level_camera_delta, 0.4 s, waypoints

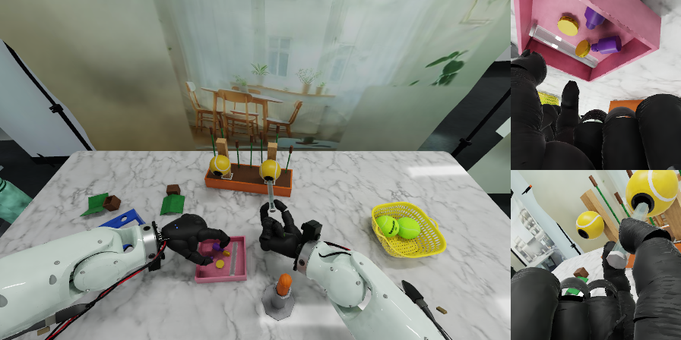R 42 475 319, -3 -10 99, 95 -33 0, 10, tips 11 -131 195, 5 -152 185, -10 -130 105, 7 -131 92, 23 -123 99. L -102 543 209, 55 77 -33, 50 1 87, 33, tips -27 123 207, -33 171 192, -21 130 100, -12 126 85, 11 123 92. Camera 611, 0 74 68, 100 0 0

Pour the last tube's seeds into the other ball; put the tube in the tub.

R500500500500500500490t500499500i500500500 L500493502501499500503i500500500l500500500
